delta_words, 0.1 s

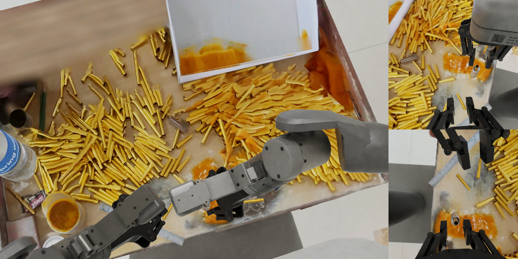R 27 914 78, -44 88 -18, -38 0 93, 24. L -62 879 67, 57 71 42, 60 0 -80, 18. Camera 993, 0 98 22, 100 0 0

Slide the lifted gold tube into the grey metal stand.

R right 22 up 21 away 11 tipaway 0 open 10 L right 0 tipaway 0 open 1
